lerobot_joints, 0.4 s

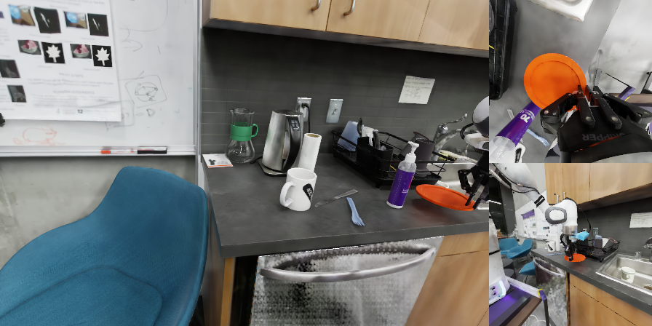R joints -26 -9 -31 -147 -2 142 -144, 258 -369 69, 7 0 -100, -100 1 -7, 14. Camera 105 572 410, 75 -54 -38, -55 -83 8
{"j1.pos": -25.8, "j2.pos": -8.5, "j3.pos": -30.9, "j4.pos": -146.9, "j5.pos": -2.1, "j6.pos": 141.7, "j7.pos": -144.3, "grip.pos": 16}

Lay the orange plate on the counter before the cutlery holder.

{"j1.pos": -23.9, "j2.pos": -4.8, "j3.pos": -31.3, "j4.pos": -149.7, "j5.pos": 2.7, "j6.pos": 148.7, "j7.pos": -148.2, "grip.pos": 0}
